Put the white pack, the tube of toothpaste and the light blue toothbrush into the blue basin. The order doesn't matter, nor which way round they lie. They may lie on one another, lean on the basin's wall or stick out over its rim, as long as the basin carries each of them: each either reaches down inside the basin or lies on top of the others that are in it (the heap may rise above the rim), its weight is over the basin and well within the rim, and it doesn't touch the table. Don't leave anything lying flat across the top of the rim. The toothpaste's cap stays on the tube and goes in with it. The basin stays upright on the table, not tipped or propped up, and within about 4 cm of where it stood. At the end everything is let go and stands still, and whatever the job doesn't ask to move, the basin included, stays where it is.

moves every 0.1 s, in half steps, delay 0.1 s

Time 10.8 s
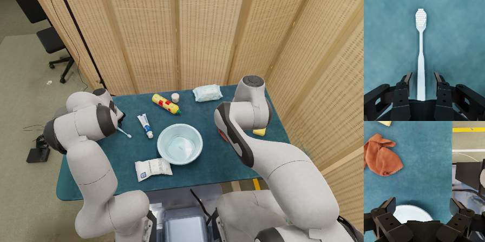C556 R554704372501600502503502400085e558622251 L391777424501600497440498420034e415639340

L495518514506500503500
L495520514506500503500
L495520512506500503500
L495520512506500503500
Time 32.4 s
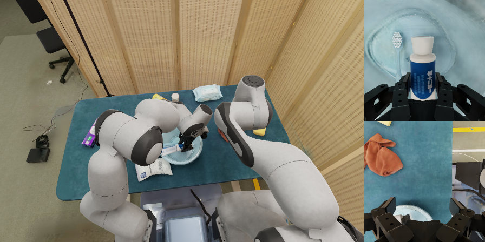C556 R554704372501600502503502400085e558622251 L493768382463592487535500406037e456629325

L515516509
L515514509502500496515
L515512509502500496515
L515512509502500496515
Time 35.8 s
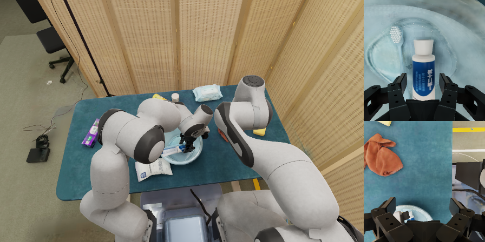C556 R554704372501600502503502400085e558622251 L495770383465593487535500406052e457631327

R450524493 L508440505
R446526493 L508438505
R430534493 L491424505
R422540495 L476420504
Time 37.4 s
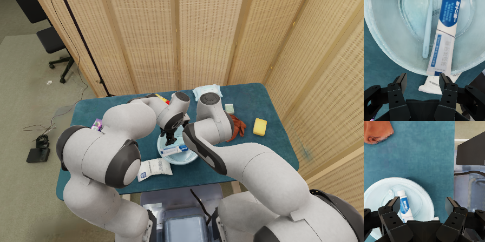C556 R520721366502600501504501400070e557619259 L469746383470594488548504412052e442617304

R416542492502504504487 L414490496513480491500
R430536493 L430490495511484493500
R428536493500502502482 L428490497511484491500
R422536497500502502482 L426488497511482491500
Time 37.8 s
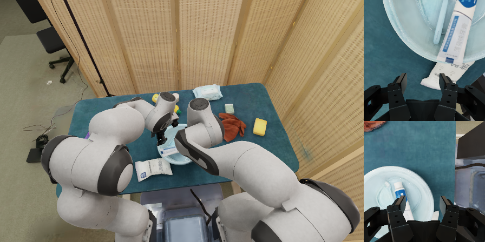C556 R511727365502600501504501400053e556617264 L457744383474596489556506418052e438615298

R412538496500502504485 L416488498513478489500
R424530499500502504494 L430490499511484491500
R420532498500502504482 L426490499511482491500
R416534498500504504482 L424488499511480491500
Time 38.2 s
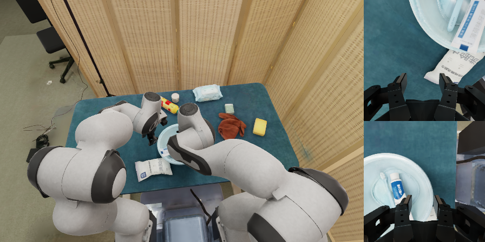C556 R502732363502600501504501400034e553616270 L446743382479597491565507424052e434614292

R406538497500504504486 L414488498513478491500
R420532498500502504495 L432490500511484493500
R418534498500502504486 L428490499511482493500
R416536498500502504486 L424488499509480493500
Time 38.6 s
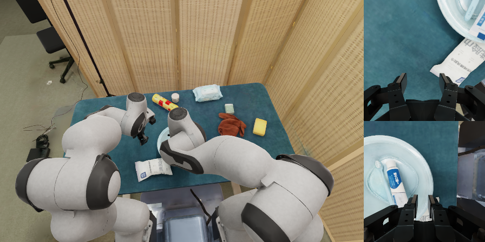C556 R492737361501600501504501400016e550615277 L434741381484598493572507431052e432614287

R410540498500502502489 L414488500511478491500
R426532499 L430490501509484493500
R422534499 L426490501509484493500
R418536500 L422490501509482493500
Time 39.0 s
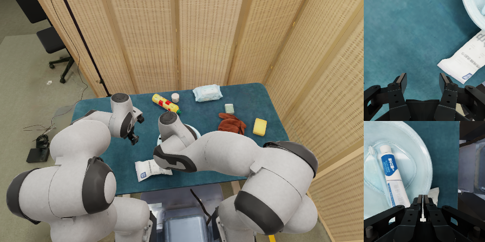C556 R482742360501600500503500400003e547615285 L423739380489599495579505439052e430614283

R408542499 L411488502509480493500
R422534501500500504490 L427492503507484495500
R418540498 L427490503507484495500
R416546498 L427490505507484495500
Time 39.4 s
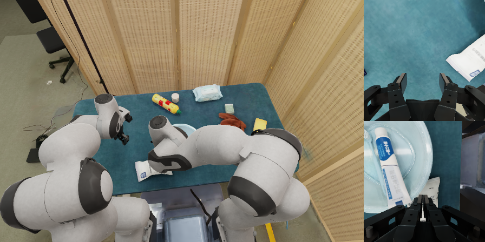C556 R472746359501600500504500400002e543616295 L411738379494600496585503447052e428614280

R408552497 L419488506507484495500
R410562494 L419488506506486497500
R420566494 L427488509504488498500
R434562498 L441488512504490498500
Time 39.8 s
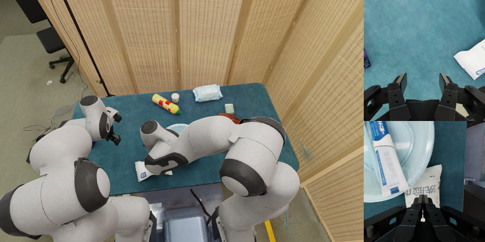C556 R463753358502600501504501400001e539618306 L401737378498600498589501454052e427614279

R447556503 L453490514502492500500
R457546506 L458492514
R465532509 L467494513
R473518509 L467496513500496502500
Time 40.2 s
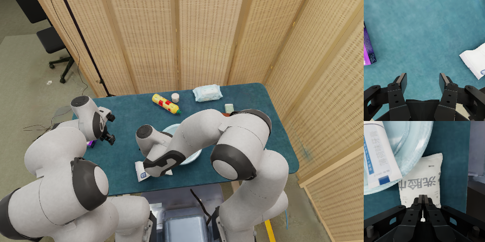C556 R457761356501600499504499400001e535622315 L396735378499600500590501457052e426614279

R479508508 L465498513
R483504508 L463498511
R485502509 L463498511498496500500
R485502509 L463498513
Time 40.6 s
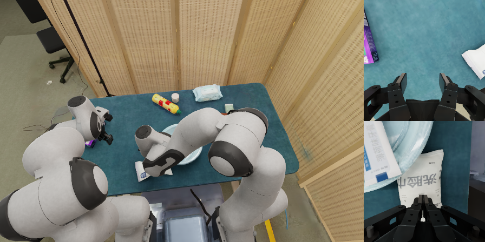C556 R456762357501600499504499400001e534623317 L393735378500600501591501458052e426614278

R487502505 L461498512
R492504503 L467500511
R496504502 L473502511
L479504510
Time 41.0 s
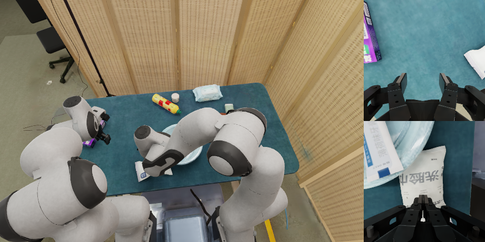C556 R454762357500600500503500400001e534624318 L391734378501600502591500459052e426614278

L481504510
L481504510
L481502510
L483502508
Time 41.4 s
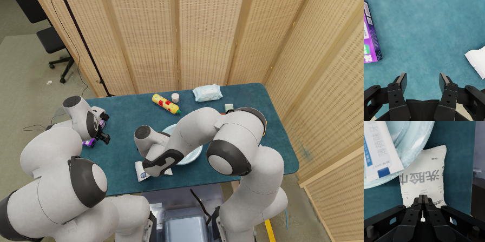C556 R454763358500600500503500400001e533624318 L390734378500600502591500459052e426614279

L487502507
L496502504
hold
hold
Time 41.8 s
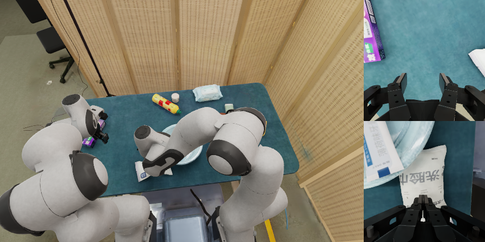C556 R454763358500600500503500400001e533624318 L388735380499600500591500460052e426614282

L502498496
L502496496
L500496496
L502496498
L502496498
L502496498
L502496498
L502496498
L502498498
